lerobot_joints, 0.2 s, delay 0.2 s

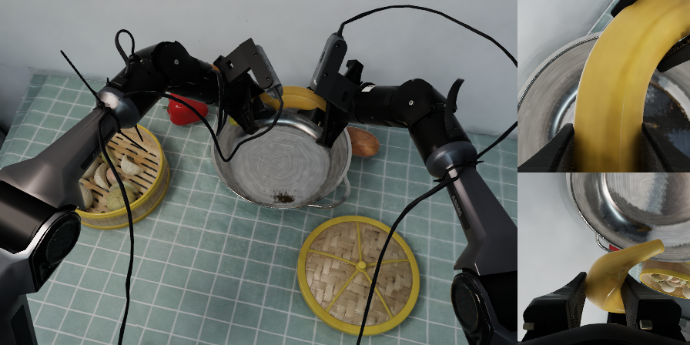R joints 19 122 -108 42 44 -89, 507 -15 204, 43 65 -63, -90 21 -39, 36. L joints -16 116 -104 -36 50 59, 491 63 205, 42 -55 -72, -84 -54 -8, 34. Camera 23 -18 793, 49 9 -87, 19 -98 0
{"right_j1.pos": 18.6, "right_j2.pos": 122.0, "right_j3.pos": -108.0, "right_j4.pos": 41.9, "right_j5.pos": 44.0, "right_j6.pos": -88.5, "right_grip.pos": 36, "left_j1.pos": -16.3, "left_j2.pos": 115.5, "left_j3.pos": -103.7, "left_j4.pos": -36.3, "left_j5.pos": 50.2, "left_j6.pos": 58.9, "left_grip.pos": 34}

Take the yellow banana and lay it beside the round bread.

{"right_j1.pos": 19.0, "right_j2.pos": 121.7, "right_j3.pos": -107.7, "right_j4.pos": 40.6, "right_j5.pos": 42.7, "right_j6.pos": -87.3, "right_grip.pos": 21, "left_j1.pos": -16.5, "left_j2.pos": 115.5, "left_j3.pos": -103.7, "left_j4.pos": -36.2, "left_j5.pos": 50.0, "left_j6.pos": 58.6, "left_grip.pos": 20}
